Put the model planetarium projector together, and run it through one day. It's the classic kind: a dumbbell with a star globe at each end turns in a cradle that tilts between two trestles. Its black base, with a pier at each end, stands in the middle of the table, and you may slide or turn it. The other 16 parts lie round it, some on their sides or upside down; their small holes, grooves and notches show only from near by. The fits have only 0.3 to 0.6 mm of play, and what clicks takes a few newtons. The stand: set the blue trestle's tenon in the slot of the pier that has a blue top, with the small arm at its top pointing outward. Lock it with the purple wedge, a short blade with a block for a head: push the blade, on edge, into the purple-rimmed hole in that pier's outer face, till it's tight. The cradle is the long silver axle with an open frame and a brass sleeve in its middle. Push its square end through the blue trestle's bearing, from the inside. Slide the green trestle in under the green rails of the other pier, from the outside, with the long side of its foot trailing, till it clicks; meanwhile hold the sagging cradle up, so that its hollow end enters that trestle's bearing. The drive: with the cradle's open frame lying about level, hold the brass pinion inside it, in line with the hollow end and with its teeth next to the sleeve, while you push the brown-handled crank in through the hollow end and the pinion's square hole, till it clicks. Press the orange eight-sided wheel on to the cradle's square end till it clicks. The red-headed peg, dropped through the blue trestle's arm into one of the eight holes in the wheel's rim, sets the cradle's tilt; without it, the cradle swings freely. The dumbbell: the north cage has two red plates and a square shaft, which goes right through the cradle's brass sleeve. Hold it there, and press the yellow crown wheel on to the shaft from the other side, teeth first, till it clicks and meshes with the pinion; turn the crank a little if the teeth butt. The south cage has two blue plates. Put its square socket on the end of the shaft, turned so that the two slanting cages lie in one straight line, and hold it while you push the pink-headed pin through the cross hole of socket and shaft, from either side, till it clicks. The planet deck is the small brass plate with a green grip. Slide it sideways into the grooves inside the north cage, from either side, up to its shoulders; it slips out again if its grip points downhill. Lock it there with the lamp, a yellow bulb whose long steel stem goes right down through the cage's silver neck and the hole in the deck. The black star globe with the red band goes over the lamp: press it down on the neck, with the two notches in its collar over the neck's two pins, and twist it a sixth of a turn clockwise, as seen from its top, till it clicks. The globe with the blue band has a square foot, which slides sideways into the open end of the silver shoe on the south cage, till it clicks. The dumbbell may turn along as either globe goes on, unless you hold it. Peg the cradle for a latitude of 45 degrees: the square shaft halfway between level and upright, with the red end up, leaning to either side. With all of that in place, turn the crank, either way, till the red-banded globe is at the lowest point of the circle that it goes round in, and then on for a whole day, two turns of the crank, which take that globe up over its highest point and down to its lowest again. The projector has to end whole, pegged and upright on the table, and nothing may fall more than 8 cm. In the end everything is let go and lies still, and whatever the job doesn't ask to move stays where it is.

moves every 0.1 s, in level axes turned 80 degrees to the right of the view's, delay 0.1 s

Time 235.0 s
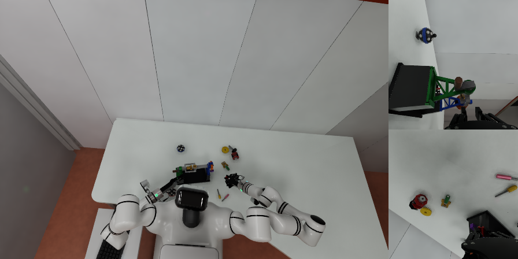C535 R519681577436570468561521423011e613603631 L512677518455499589501400500021e578635431

R490483488492503508490
R489483489492503508490
R485476485489503512490
R489483489493502509490
R489484490492502508490
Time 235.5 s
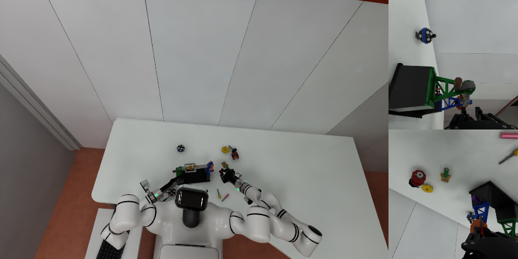C535 R513671570424552462553517417011e620609626 L512677518455499589501400500021e578635431

R484477486489503511490
R484475483487503513490
R485476484486503513490
R491486491492502508490
R491488493492501508490
